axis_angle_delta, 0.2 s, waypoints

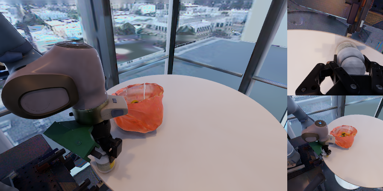R 291 -115 51, 0 0 -100, -27 96 0, 59. Camera 163 -406 454, 63 57 -53, 67 -74 -2

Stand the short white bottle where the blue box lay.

position: 0.0 0.0 0.4; rotation: 0.31 0.73 0.61 0.3; gripper: 1.9
